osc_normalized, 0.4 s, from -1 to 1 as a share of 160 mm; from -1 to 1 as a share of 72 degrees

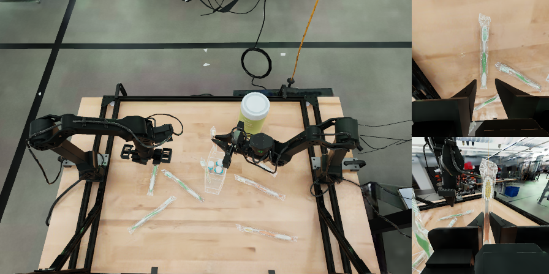R 105 -23 147, 36 92 -13, 93 -37 -3, 7. L 24 227 88, -17 2 -98, -10 -100 0, 32. Camera -294 -10 1035, 42 2 -91, 2 -100 -2

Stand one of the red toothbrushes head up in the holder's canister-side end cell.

[0.002, 0.001, -0.064, 0.000, 0.000, 0.000, 1.00, 0.000, 0.000, 0.000, 0.000, 0.000, 0.000, 0.17]
